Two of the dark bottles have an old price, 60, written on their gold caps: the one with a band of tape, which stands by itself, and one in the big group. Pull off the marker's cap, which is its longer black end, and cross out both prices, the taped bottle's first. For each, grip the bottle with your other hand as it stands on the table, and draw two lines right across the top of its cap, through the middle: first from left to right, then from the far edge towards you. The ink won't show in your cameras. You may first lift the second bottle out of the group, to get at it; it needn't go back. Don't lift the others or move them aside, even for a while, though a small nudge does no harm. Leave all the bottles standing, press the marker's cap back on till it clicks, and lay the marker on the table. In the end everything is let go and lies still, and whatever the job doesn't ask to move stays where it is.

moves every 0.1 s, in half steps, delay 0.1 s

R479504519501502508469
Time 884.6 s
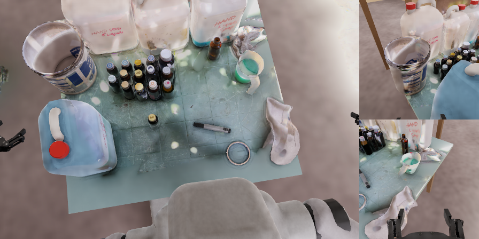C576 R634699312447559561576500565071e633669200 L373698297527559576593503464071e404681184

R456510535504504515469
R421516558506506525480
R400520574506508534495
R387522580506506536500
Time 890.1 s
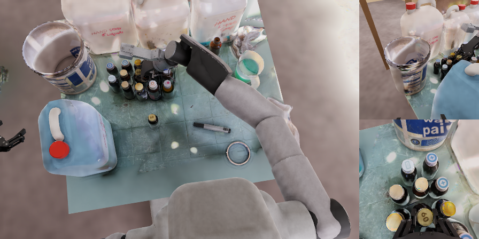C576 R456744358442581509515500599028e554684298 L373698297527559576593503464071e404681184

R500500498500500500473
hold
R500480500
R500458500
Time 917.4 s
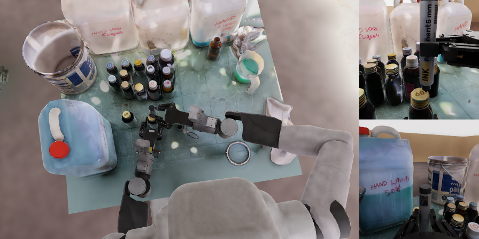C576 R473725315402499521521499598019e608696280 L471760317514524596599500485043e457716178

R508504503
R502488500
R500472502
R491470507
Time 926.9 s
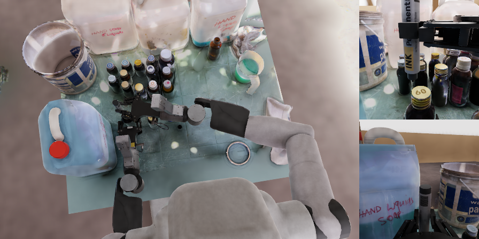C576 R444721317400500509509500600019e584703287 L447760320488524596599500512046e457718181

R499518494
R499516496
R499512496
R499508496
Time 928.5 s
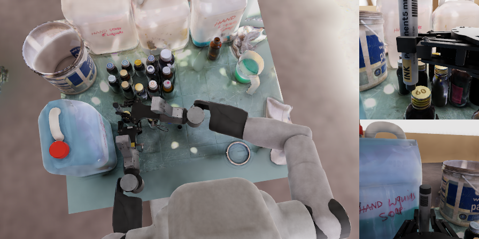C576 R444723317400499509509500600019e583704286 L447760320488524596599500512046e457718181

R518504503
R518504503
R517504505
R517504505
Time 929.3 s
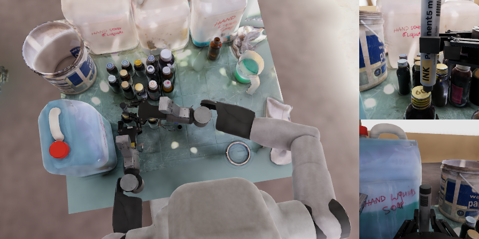C576 R450723316400499508508500600019e588703285 L447760320488524596599500512046e457718181

R507504507
R503492505
R503482505
R494482511
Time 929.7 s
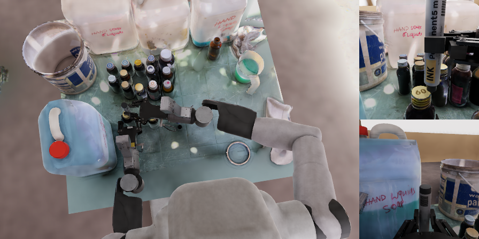C576 R451723316400500509509500600019e589703285 L447760320488524596599500512046e457718181

R483480515
R477484518e476508500
R477488518e474510500
R485496514
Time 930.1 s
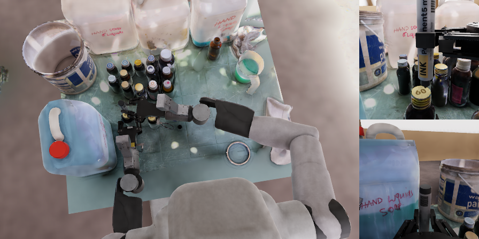C576 R448723318400501509509500600019e587703286 L447760320488524596599500512046e457718181

R495504507
R499504504
R499506504
R499506504
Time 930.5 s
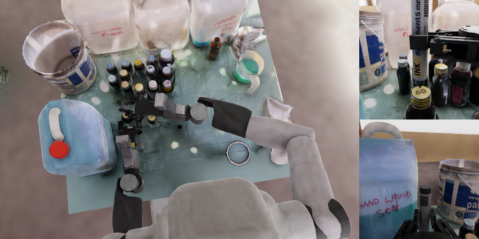C576 R447723319400500509509500600019e585704286 L447760320488524596599500512046e457718181

R501504504
R501504504
R501504504
R502504502
R502504502
R501504504
R501504504
R503504496
R504504490
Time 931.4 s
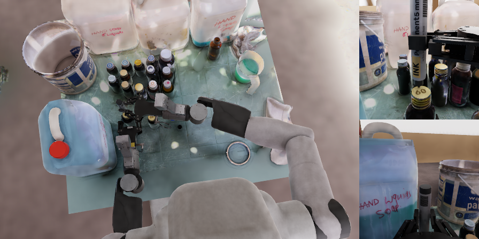C576 R446723319400499509509500600019e584704285 L447760320488524596599500512046e457718181

R505504485
R503502482
R503502482
R503502482
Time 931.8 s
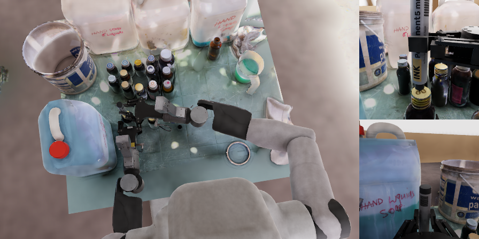C576 R447723317400499509509500600019e586705285 L447760320488524596599500512046e457718181

R503502482
R503502482
R502502490
R501502496
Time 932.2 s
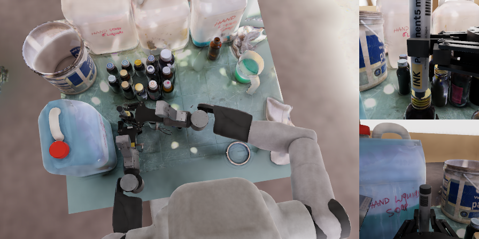C576 R447723313400499509509500600019e587705284 L447760320488524596599500512046e457718181

hold
R501494504
R501494504
R501494504
R499494504
R500494502
R500494502
R500496502
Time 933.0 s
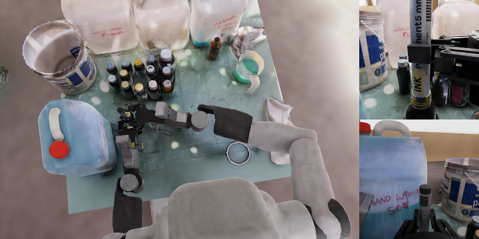C576 R447724313400500509509500600019e587705284 L447760320488524596599500512046e457718181

hold
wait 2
R500480500
R502462500
R518460499500498500490 L500502500500500500516
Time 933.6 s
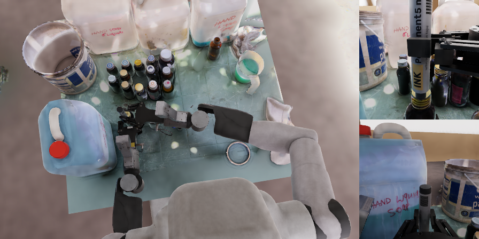C576 R447722313400500509509500600019e588704284 L447760320488524596599500512046e457718181

R533472497 L500502500500500500516
R568490495500494500490 L505494472500500500513
R595500492500490500490 L507478448e488470453
R616508497500492498490e590484458 L510474415e488446427
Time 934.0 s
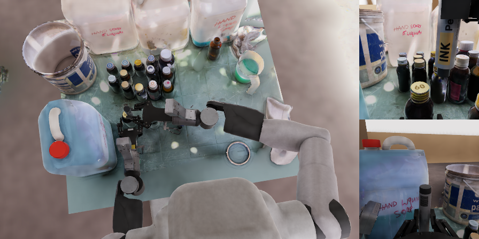C576 R457716311400499505505500600019e597701283 L448760317488525596599500512060e457715178

R623508492500490498490e592482449 L518470395500502502500
R619526492498492498490 L543482414494514501479
R612542495498492498490 L560492443489522502479
R592568493498492498490 L595498476485536504487
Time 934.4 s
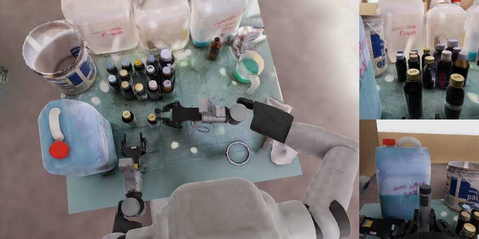C576 R480719309400499497497500600019e613697275 L454757300494528596600501506047e454705165

R579590499498494498490e514516468 L625506495481548503500
R553582497e500522474 L631504504481552503500
R536560500496500497490 L629502508483552503500
R517528497 L598496510489540504500e478526535
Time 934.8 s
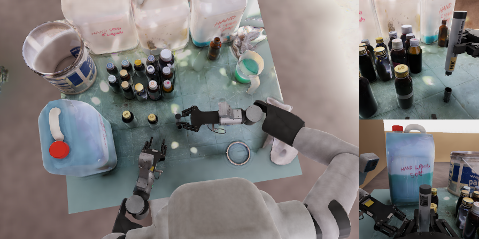C576 R494732309400500492492500600019e617698270 L479761296525543587596501472039e447703165

R504512499 L569492512493528503500e491524529
R501504496 L535492510498512500500
R500504498 L509488510
R500504498 L499492506
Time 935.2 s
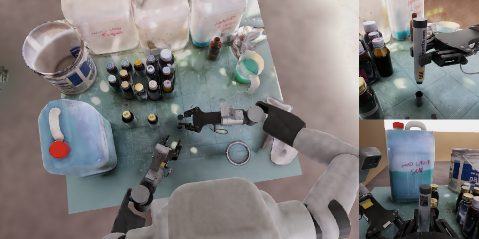C576 R496734309400500492492500600019e616698270 L491761297538549579590499457039e444707170

R500504498 L499492506
R498504498 L499492506
L499492506
L499494504
L500496502
hold
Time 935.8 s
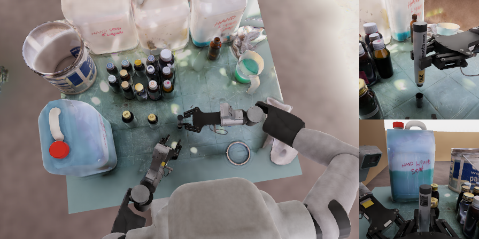C576 R496735309400500492492500600019e616698270 L491761298538548579590500457039e444708171

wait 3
L507510517
L516520535
L520524540
L520522538
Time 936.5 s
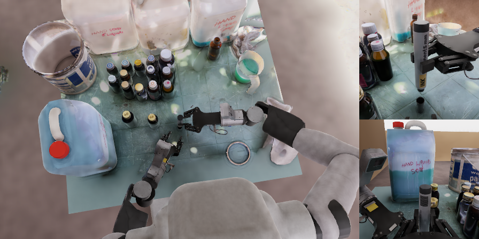C576 R496735309400500492492501600019e616698270 L493763302538548579590500457039e446711174

L517520533
R500500502 L515518529
L514516525
L514516523
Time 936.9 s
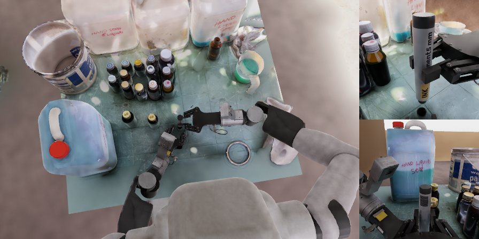C576 R496735309400500492492501600019e616698270 L496766309538548580590500457039e449716180

L508512514
L503506505
hold
L502502498
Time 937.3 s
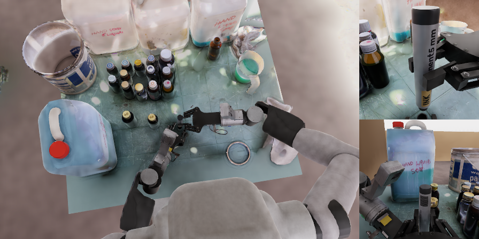C576 R496735309400500492492501600019e616698270 L497768311538548580590500457039e450718183

L502504498
L502504498
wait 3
L500500500500502500461
L500500500502502500461
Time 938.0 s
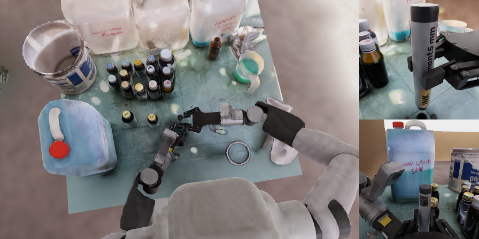C576 R496735309400500492492501600019e616698270 L497768311538548579590500457033e450718183

L498500500502500500475
L498500500500500500485
L500500498500500500485
L500500498500500500485
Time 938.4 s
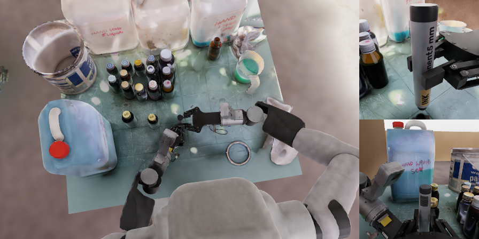C576 R496735309400500492492501600019e616699270 L497768311538547579590500456016e450718183

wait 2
R500518500
R500534500502500500490
R501540496
R501536494
R502532498
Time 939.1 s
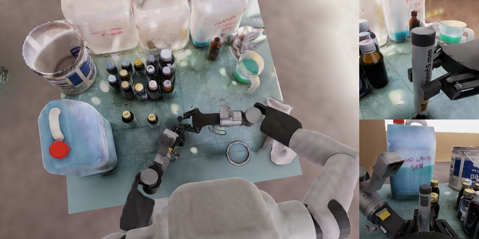C576 R495740309400500492492499600019e614701270 L497768311538547579590500456016e450718183

R502526500
R502526500
R500524498
R502526500
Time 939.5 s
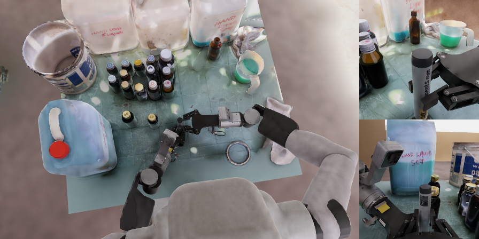C576 R495745309400500492492499600019e611703270 L497768311538547579590500456016e450718183

R504528501
R502526500
R504530501e488518490
R506528499e492514488
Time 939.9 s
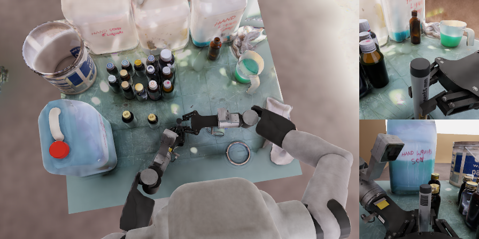C576 R495747309400498491491498600019e609705270 L497768311538547579590501457016e450718183

R506524499
R506524499
R506524499499500494490
R508524499499500494490
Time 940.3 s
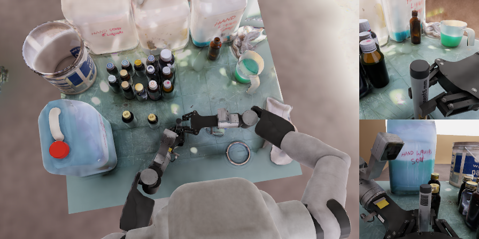C576 R495747309400497492492498600019e608706269 L497768311538548580590501457016e450718183

R508524499497500493490
R508522499497500493490
R508524499497502493490
R509524497499502494490
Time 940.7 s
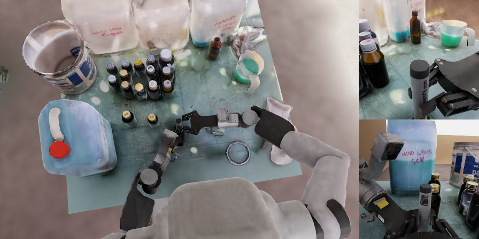C576 R495747309400497491491498600019e608706269 L497768311538547580590501457016e450718183

R509514497499502494490
R508506499497500493490
R509498497
R506490499
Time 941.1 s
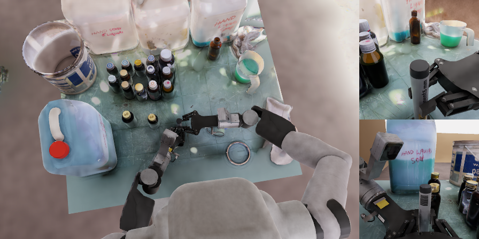C576 R495747309400499491491500600019e609706269 L497768311538547579590501456016e450718183

R504492499
R500494500 L495502503
L494502501
L494502501
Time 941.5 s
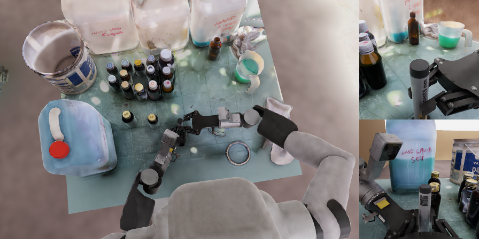C576 R496747309400501492492500600019e610705269 L498768311539547579590500456016e450718183

L496502501
L496502501
L496502501
L496502501
L496502501500500502530
L496502501500500502530
L498502502500500500524
R502504500 L504496501500500500506
L504496501
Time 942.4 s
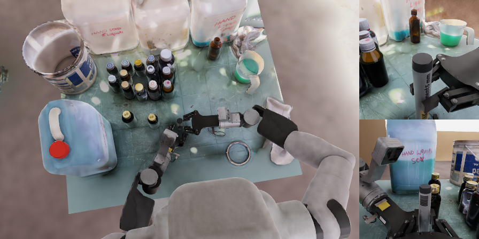C576 R495746309400500491491500600019e611704269 L497769311538548579590501456045e450718183

L504496501
hold
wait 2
L490484476
L477470454
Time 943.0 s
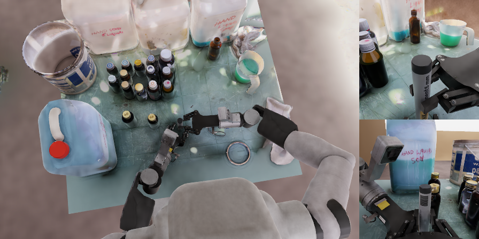C576 R496746309400500491491500600019e611704269 L497767310538548579590501456045e449716181

R508484501 L457464416
R518468503501500496490 L447456394
R520474503505498485490 L455468405
R518486503509496473490 L468480428
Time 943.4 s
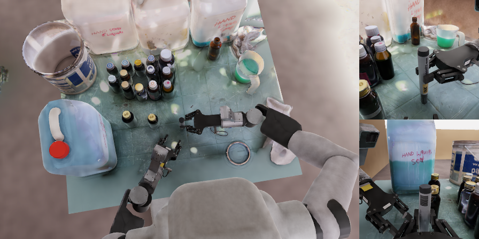C576 R498744309400504491491500600019e614701269 L489759295538547580590501456045e443705169

R518496503513492460490 L482492462
R518502501514488452490 L492502486
R520498503517488450490e522458514 L498502498
R520498503517490448490e512466514
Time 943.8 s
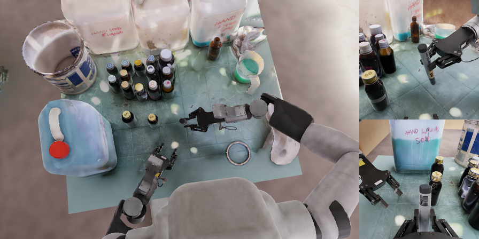C576 R502745309407535487485497599019e620692271 L486757288538548579590501456045e440698163

R515498505517490448490
R513500504517488450490
R512512502515488450490
R510520502515488448490
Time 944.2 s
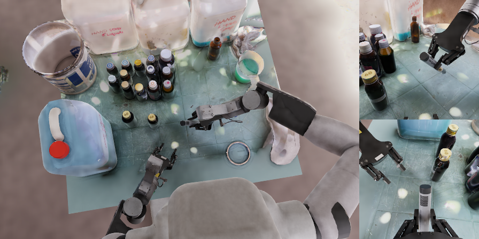C576 R507748310430570487476495597019e620686277 L486757288538548579590501456045e440698163

R506528501517488448490
R504534501517488450490e434500556
R502538498515486450490e421498558
R502542498513488447490
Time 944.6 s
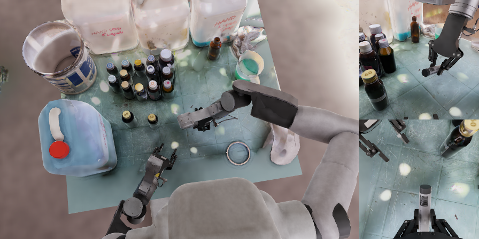C576 R510756310463593491467496594019e609684287 L486757288538548579590501456045e440698163

R504536501512490453490
R504530503511490459490
R503522507509492473490
R499514506507494485490
